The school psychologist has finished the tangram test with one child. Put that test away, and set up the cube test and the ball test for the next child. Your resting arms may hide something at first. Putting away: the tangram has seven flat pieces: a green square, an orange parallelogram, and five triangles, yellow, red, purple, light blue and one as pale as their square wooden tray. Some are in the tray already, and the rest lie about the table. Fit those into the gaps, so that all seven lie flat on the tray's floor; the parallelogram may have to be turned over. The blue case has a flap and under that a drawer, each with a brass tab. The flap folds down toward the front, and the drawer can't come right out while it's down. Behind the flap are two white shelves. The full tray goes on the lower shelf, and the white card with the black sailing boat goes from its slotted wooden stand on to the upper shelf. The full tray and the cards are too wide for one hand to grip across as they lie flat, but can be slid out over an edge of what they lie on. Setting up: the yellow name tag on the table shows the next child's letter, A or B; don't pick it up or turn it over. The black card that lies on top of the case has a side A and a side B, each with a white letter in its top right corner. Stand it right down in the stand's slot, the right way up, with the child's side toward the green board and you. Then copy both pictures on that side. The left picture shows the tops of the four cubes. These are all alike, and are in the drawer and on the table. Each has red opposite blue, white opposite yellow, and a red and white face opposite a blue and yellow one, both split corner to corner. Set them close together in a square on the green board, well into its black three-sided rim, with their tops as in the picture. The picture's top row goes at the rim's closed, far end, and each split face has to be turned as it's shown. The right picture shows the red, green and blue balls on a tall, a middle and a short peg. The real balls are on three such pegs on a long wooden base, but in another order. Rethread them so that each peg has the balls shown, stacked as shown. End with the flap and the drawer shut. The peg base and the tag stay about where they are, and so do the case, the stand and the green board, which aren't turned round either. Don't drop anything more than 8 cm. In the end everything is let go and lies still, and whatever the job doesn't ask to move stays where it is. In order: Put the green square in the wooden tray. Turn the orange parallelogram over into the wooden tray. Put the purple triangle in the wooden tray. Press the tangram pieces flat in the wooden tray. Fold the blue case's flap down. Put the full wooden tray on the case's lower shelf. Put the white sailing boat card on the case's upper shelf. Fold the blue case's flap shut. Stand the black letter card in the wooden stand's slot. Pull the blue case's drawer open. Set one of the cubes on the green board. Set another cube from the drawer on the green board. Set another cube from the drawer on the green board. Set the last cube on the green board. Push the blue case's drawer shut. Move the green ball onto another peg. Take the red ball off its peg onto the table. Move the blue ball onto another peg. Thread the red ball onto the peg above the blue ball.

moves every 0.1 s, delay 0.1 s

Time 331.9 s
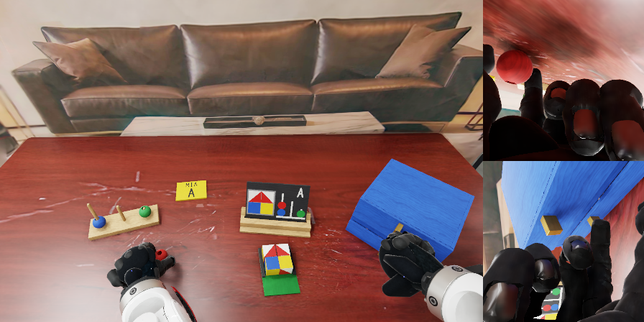C543 R587630310567572518538487409025e621548216 L451652327530571564410500543039e459601202

L500500500500500500469
L500500500500500500486
L500500500500500500486
L500500500500500500486
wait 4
L499489500
L498478501
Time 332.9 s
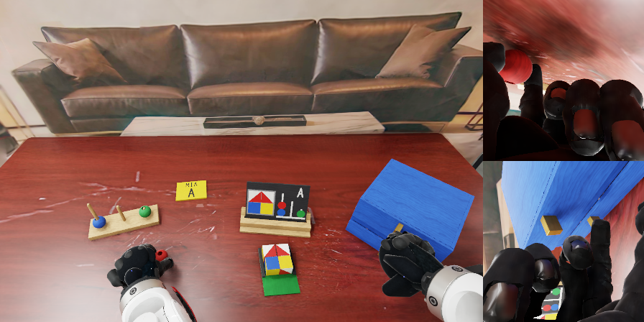C543 R587630310567572518538487409025e621548216 L451651327531571564410500543027e458601202

L488468506
L480465509
L473463513
L472462515
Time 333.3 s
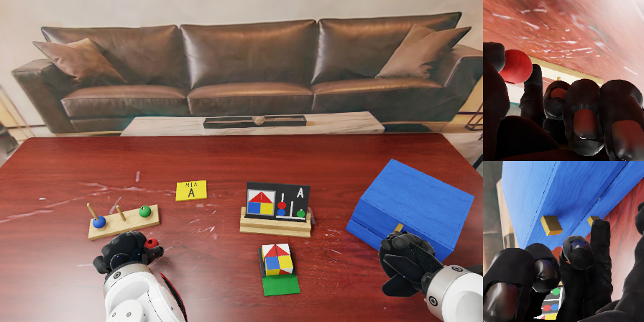C543 R587630310567572518538487409025e621548216 L446640329531571563410501543027e455602202

L468466516e491502513
L465469517e493501515
L466476516
L467479517
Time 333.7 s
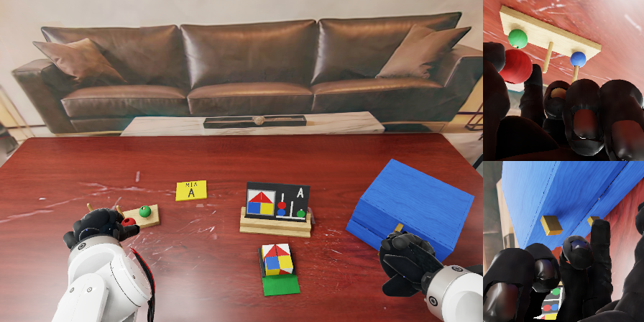C543 R587630310567572518538487409025e621548216 L434628335531571563410501543027e450603207

L476485513
L474490513
L471495514
L475497511
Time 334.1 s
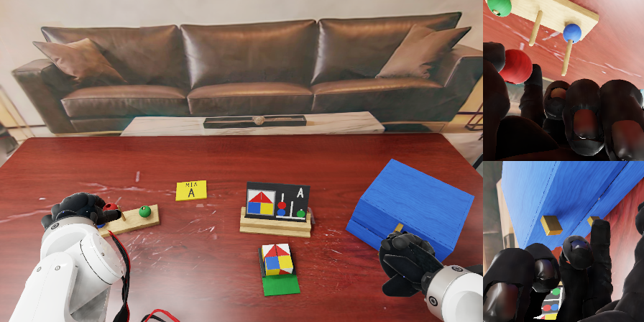C543 R587630310567572518538487409025e621548216 L423623340531570564410501543027e445603213

L479498510
L481501510
L479500509
L484500508
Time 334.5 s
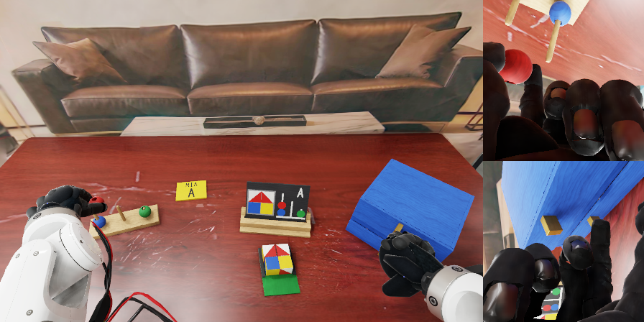C543 R587630310567572518538487409025e621548216 L415623344531571564410500543027e441603217

L487500506
L489501505
L490501504
L492501504
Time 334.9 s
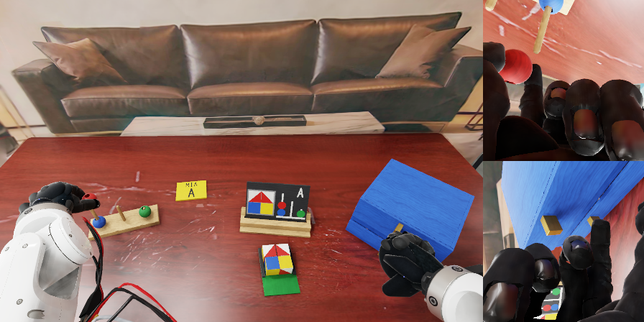C543 R587630310567572518538487409025e621548216 L410623346531571564410500543027e438602220

L493501504
L493501503
L492501503
L494501502
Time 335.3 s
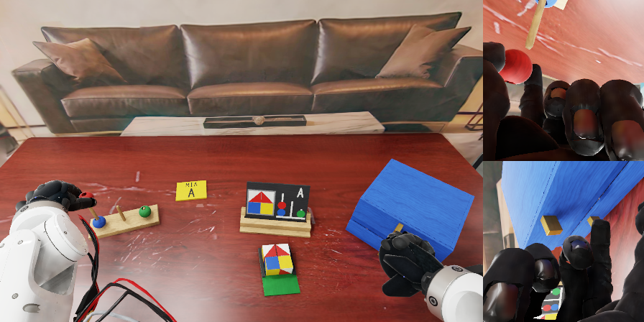C543 R587630310567572518538487409025e621548216 L407623348531571564410500543027e437602221

L497501501
hold
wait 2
L500503500
L500506499
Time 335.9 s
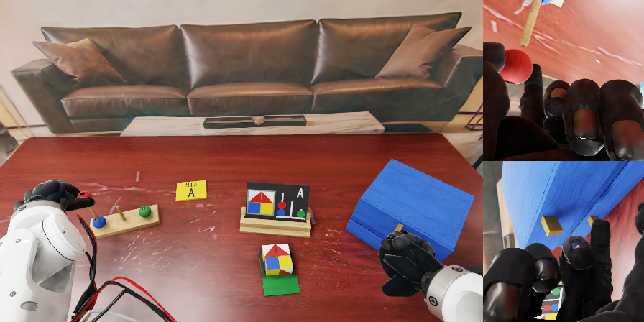C543 R587630310567572518538487409025e621548216 L406624348530571564410500543027e437602222

L500507498
L501508498
L501509499
L501509499
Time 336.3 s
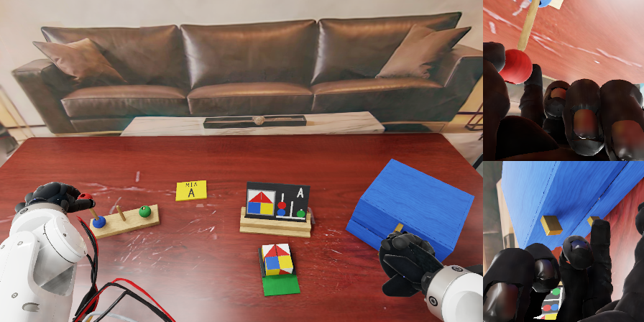C543 R587630310567572518538487409025e621548216 L406625348530570564410500543027e437602221

L501509499
L501509499
L501509498
L501509498
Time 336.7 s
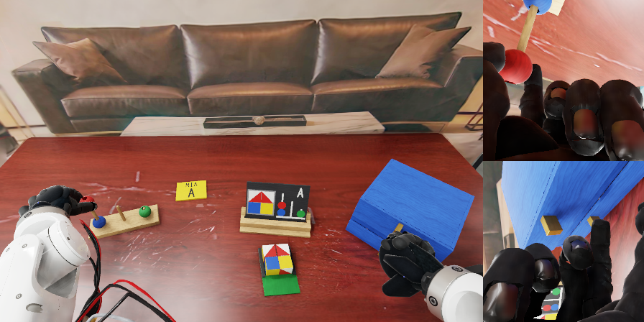C543 R587630310567572518538487409026e621548216 L406628348530570564410500543027e438602221

L501509499
L501509499
L501509499
L501509499
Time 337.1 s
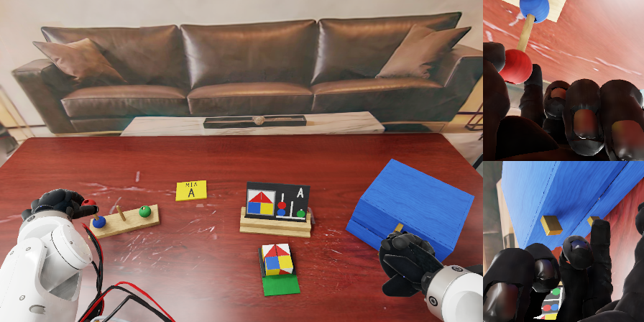C543 R587630310567572518538487409026e621548216 L406631348530570564410500543027e438602221

L501508499
L501508499
L501508499
L501508499
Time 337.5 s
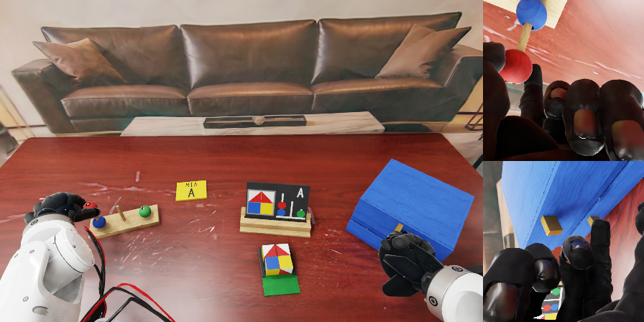C543 R587630310567572518538487409026e621548216 L406634348530571564410500543027e438602221

L501508499
L501509499
L501508500
L501508500
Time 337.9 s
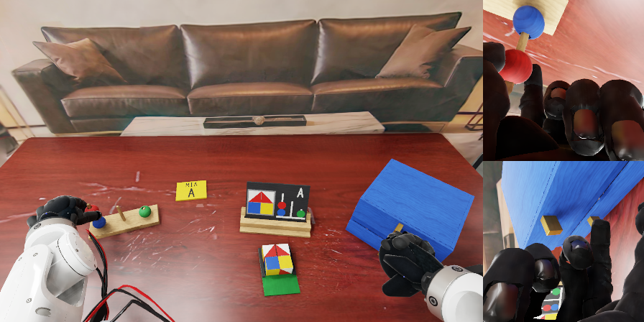C543 R587630310567572518538487409026e621548216 L406636348530571564410500543027e439602221

L501507500
L501507500
L501507500
L501508500
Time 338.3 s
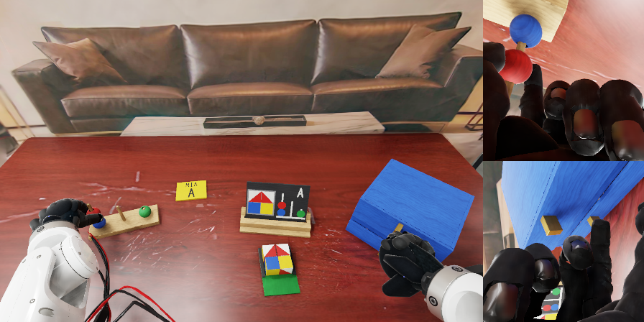C543 R587630310567572518538487409026e621548216 L406639348530571564410500543027e439602221

L501507499
L501504499
hold
hold
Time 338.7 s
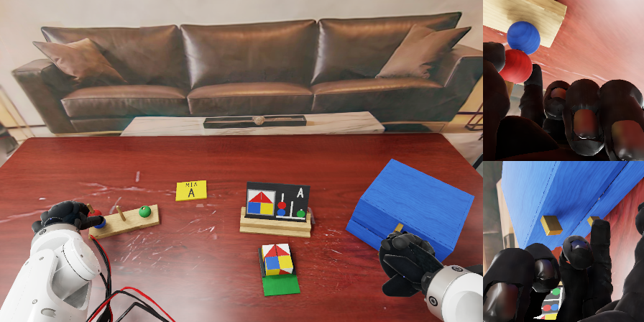C543 R587630310567572518538487409026e621548216 L406641348530571564410500543027e439602222

hold
L501501500500500500519
L500501500500500500519
L500501500500500500512
hold
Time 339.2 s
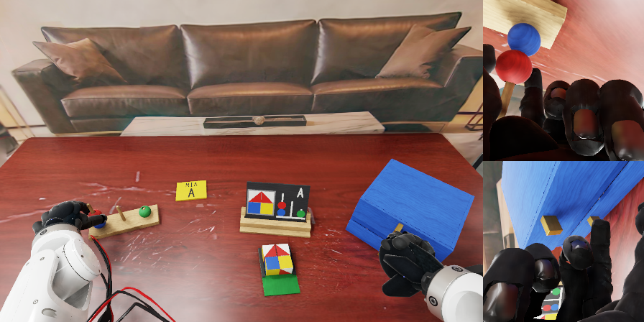C543 R587630310567572518538487409026e621548216 L406641348530571564410500543039e439602222

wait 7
L499485498
L498471495
L497463486
L499465478
